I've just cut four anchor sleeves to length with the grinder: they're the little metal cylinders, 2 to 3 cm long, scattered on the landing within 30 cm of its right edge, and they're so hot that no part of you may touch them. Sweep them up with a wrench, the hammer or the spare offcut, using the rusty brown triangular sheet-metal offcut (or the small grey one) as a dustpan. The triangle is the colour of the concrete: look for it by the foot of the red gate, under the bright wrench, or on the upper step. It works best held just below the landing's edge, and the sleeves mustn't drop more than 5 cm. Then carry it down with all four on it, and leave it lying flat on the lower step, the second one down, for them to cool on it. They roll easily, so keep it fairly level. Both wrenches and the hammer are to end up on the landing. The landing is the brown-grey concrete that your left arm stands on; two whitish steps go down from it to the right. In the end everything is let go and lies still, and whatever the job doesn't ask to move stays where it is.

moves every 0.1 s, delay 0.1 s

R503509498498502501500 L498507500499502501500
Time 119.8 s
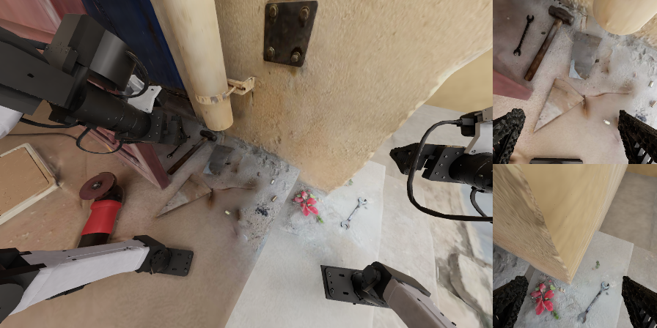C554 R601570305509559580599502487094 L446565320506587549600499490094

R506518495496504502500 L495513499497504503500
R510531492493507503491 L492522498496508504500
R514540489492510504491 L490525499496510504500
R513529490494509503495 L494517499498510502500
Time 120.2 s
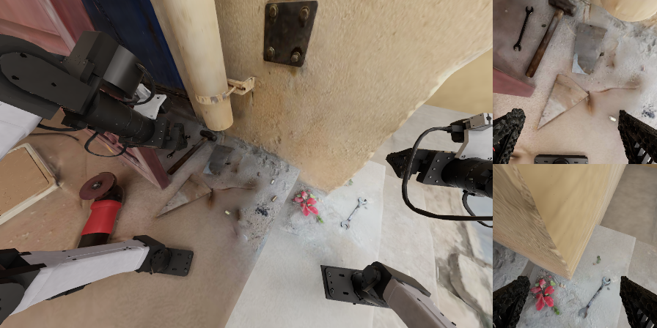C554 R602579303509565575599504484086 L443573319503591542599503487094

R514528491495510503493 L495514498500511501500
R515528492496511503493 L495514497500512501500
R515531491495511503500 L494516496500512501500
R516534492494512504493 L493519496499513501500
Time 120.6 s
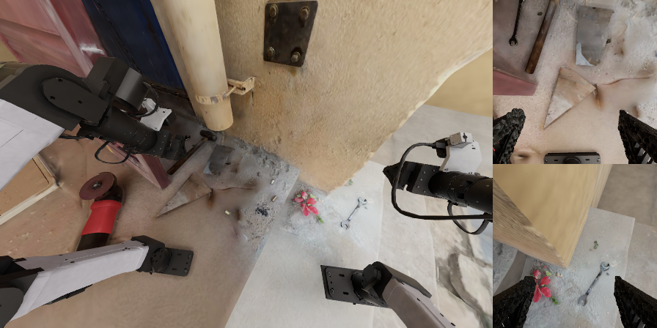C554 R605588300512571570597506477079 L440580318503593538598505480094

R517533494495512503494 L492521495499514500500
R516531496495512503500 L493518495500513499500
R517535497494512504494 L493518494500514499500
R518537498494513504494 L493519494501515498500
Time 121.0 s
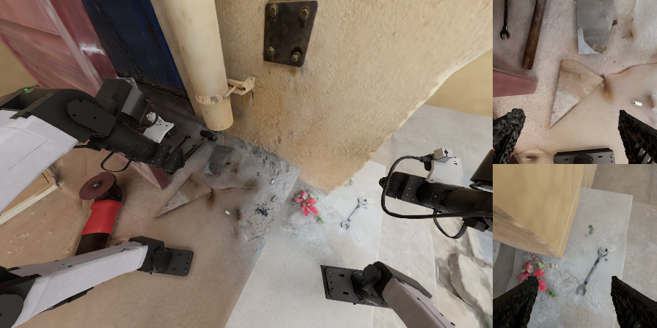C554 R609600297515578561594507467071 L436589316505595532595505470094

R517534498494513503500 L494518495501513498500
R516536498494513503493 L493519494501514497500
R517536500494514503493 L493520494502515497500
R515533500495512502500 L494517494502514497500
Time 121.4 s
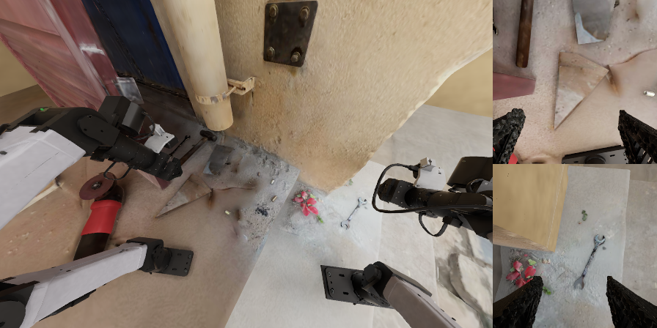C554 R612611296517583553591508458063 L432596314508596528593504462094

R515536500494513503494 L494518493503514497500
R515537501494514502494 L493519493503515496500
R514533502494513502500 L494517493503513496500
R513536502493513502495 L494518493504514495500
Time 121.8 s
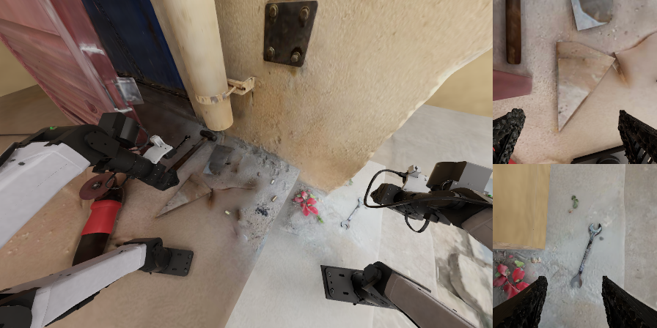C554 R615623296519588543585507449056 L427605310511596525589501455094

R513536503494513502495 L494519493505516495500
R511533503495512502500 L495517493505514495500
R509537503493512503494 L495518493506515495500
R509535505494512502494 L496517493507515495500
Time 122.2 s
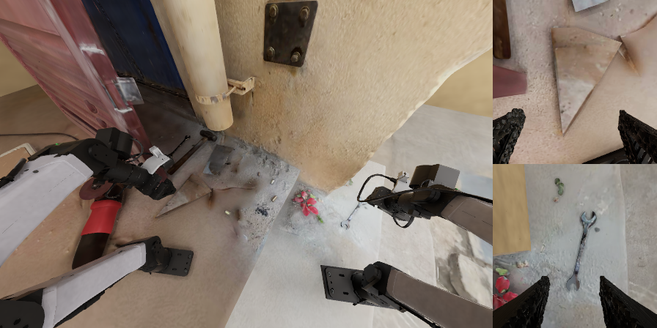C554 R618634296519592533579506439050 L423612307517596523585498447094

R508533504494511502500 L496516493506514495500
R508528505495511501500 L498514494507513495500
R509522505496510500500 L500511496508513495500
R508519506497509500500 L501511495507511495500
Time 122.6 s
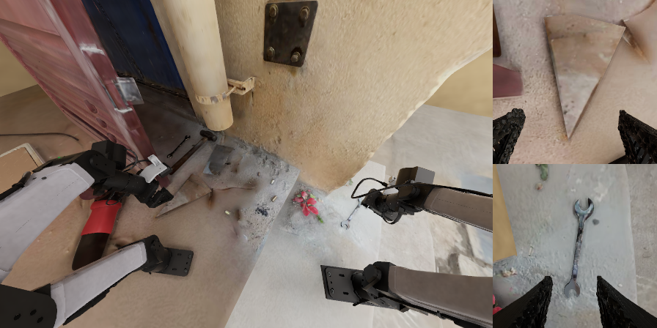C554 R619645296518595524574503433046 L419619304521595524580497440094

R509514507498508499500 L502508496506510495500
R509508508499506499500 L503504498506509496500
R508506508499505499494 L504503499505508496500
R507505507499505499494 L505504498504507496500
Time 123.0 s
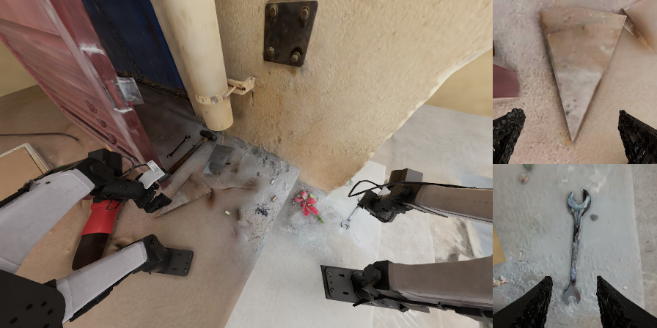C554 R620651296517597519570502429045 L417622303524593526576498435094

R506507505498505499500 L505505497503506495500
R505507504498505499500 L505506495503505495500
R505508504498505499500 L505506496503505495500
R505505504498504499500 L506505496502505495500
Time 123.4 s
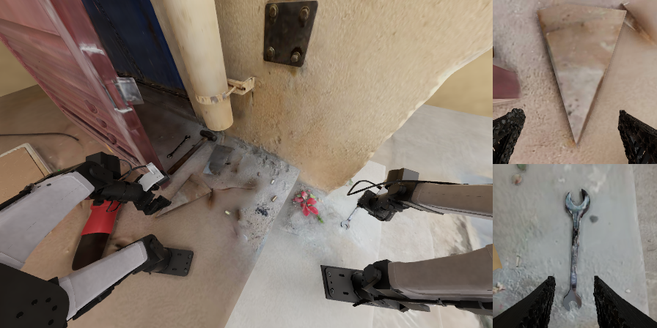C554 R621654297517597517568501427041 L416624302526593527574500432094

R505503504499504499500 L507502498502504495500
R504500504499503499500 L507501499501503495500
R504500503 L508501498501502495500
R503500502 L508501498500502495500
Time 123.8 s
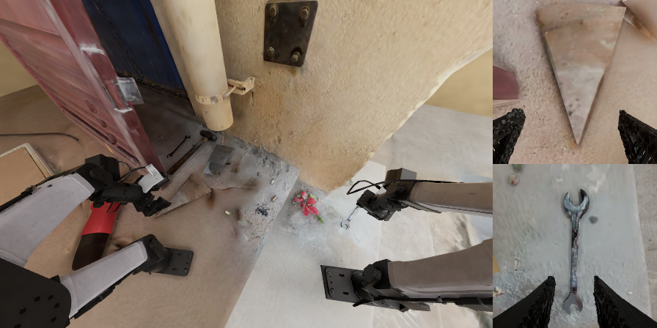C554 R621654298517597517567501426041 L416625302527592528572500431094

R503501501 L508501498500502495500
R502501501 L508500498500502495500
R502501501 L508500498500502495500
R502501501 L508500498501501495500
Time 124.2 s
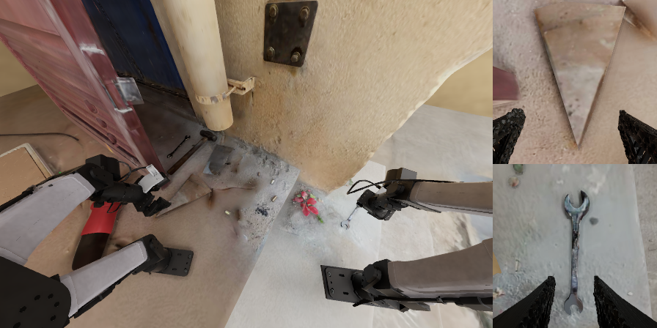C554 R621654298518597517567501426041 L416625302527592528572500430094

R502501501 L508500498501501496500
R502501501 L508500498501501496500
R502500500 L508499498500501496500
L507499498500501496500
L507499498500501496500
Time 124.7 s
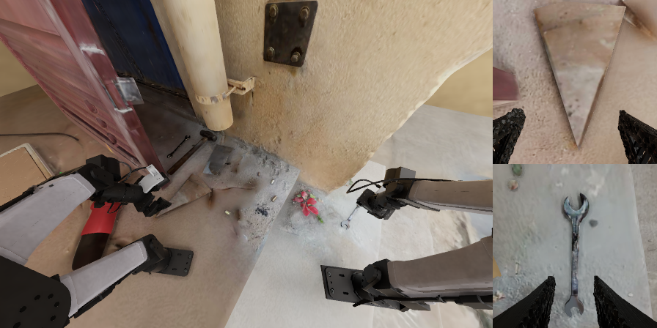C554 R622654299519597516566500425041 L416625302527592528572500430094

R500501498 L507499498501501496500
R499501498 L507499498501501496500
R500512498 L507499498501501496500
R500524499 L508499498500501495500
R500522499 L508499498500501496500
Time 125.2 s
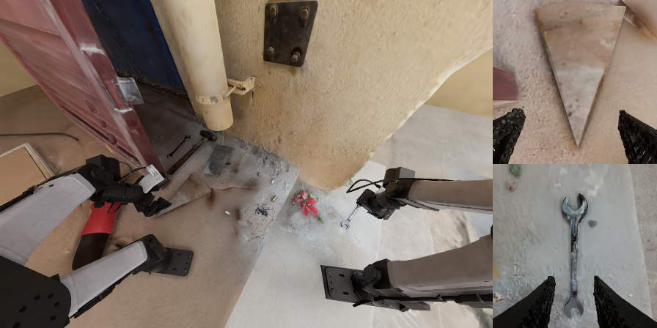C554 R622657299518597515566499424041 L416625302527592528572500430094

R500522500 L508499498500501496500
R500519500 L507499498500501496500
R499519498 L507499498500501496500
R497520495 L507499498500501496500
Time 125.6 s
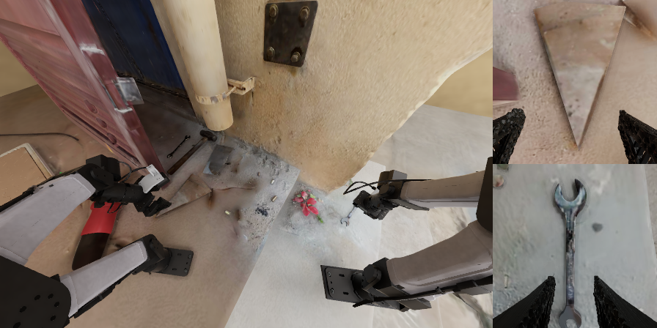C554 R623662300519597515565499424040 L416625302527592528572500430094

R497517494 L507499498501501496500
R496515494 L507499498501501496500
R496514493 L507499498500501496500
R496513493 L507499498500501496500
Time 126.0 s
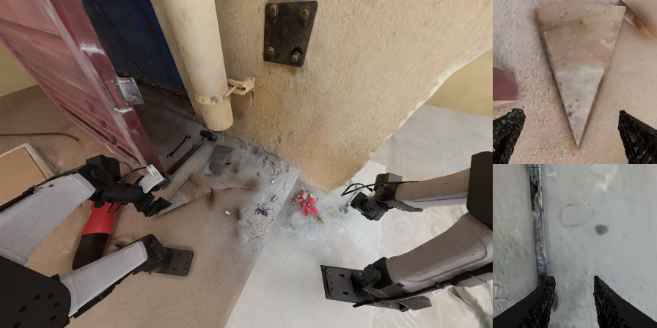C554 R623667300519597516565500424040 L416625302527592528572500430094

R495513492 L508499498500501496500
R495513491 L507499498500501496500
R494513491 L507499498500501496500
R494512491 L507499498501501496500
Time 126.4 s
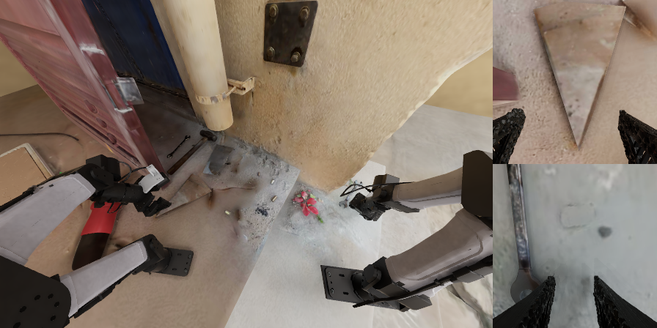C554 R623669301519597516565500424040 L416625302527592528572500430094

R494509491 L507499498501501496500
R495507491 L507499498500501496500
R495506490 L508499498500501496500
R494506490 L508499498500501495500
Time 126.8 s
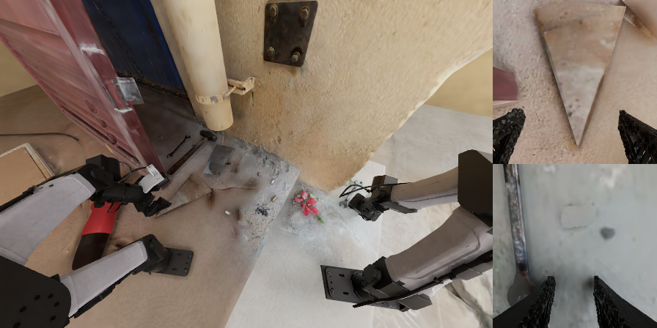C554 R624670301520597517565500424040 L416625302527592528572500430094

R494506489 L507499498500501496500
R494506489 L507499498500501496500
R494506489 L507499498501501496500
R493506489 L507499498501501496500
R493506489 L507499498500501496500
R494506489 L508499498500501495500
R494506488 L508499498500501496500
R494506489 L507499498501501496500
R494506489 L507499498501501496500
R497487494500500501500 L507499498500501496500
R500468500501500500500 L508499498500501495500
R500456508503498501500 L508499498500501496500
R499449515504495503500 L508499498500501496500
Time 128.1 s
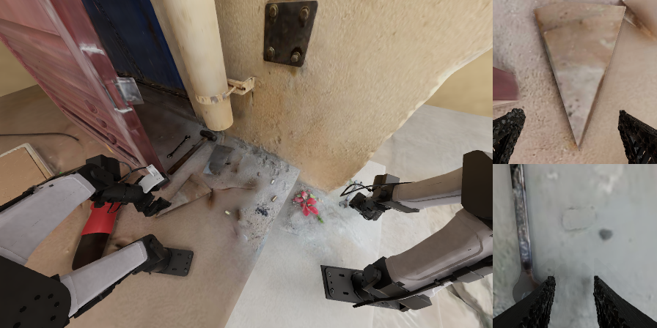C554 R624664302521596519565501424040 L416625302527592528572500430094

R500470524503493506500 L507499498501501496500
R498491526501492509500 L507499498500501496500
R498504529501491509500 L507499498500501496500
R498510530502491508500 L507499498500501496500
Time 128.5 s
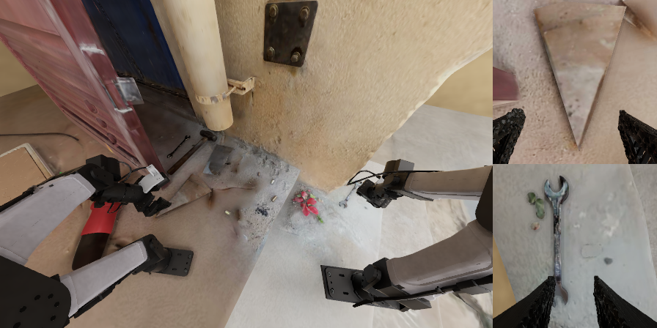C554 R628655313520594526568506426040 L416625302527592528572500430094

R497507524502492507500 L507499498501501496500
R499510523504492505500 L507499498501501496500
R499515523504492505500 L507499498500501496500
R495524511502494505500 L508499498500501496500
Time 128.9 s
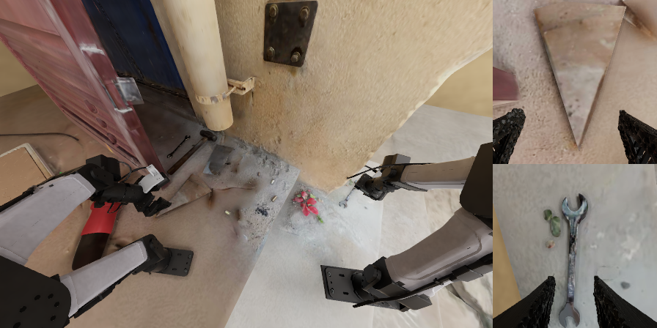C554 R630658321515595529571510430040 L416625302527592528572500430094

R493525503501495504500 L508499498500501495500
R493519499502496503500 L507499498500501496500
R493516498502496503500 L507499498500501496500
R492517495501496503500 L507499498501501496500
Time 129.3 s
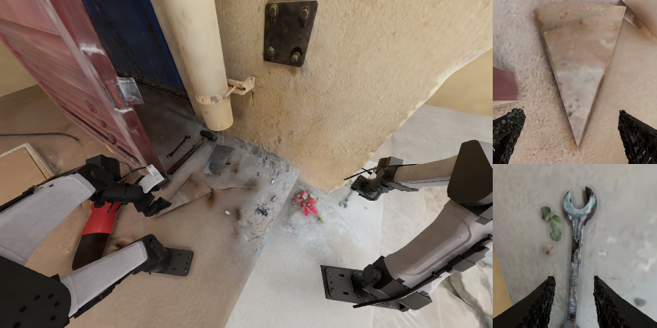C554 R630665323513595529572511431040 L416625302527592528572500430094

R491518493500496503500 L507499498501501496500
R491519492500496503500 L507499498500501496500
R492515494500497503500 L508499498500501496500
R492513494500497503500 L508499498500501496500
